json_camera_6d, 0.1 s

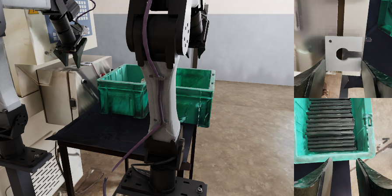R 162 -153 765, 29 27 92, 93 13 -34, 32. L -302 -140 901, 9 61 79, 97 14 -22, 49. Camera 424, -1 -93 -37
{"right": {"position": [0.162, -0.153, 0.765], "rotation": [0.211, -0.953, 0.219, 0.933, 0.130, -0.335], "gripper": 0.032}, "left": {"position": [-0.302, -0.140, 0.901], "rotation": [0.244, -0.778, 0.579, 0.966, 0.141, -0.217], "gripper": 0.049}}

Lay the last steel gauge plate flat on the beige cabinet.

{"right": {"position": [0.162, -0.153, 0.765], "rotation": [0.212, -0.952, 0.220, 0.933, 0.130, -0.335], "gripper": 0.032}, "left": {"position": [-0.298, -0.156, 0.905], "rotation": [0.260, -0.812, 0.522, 0.958, 0.149, -0.246], "gripper": 0.006}}
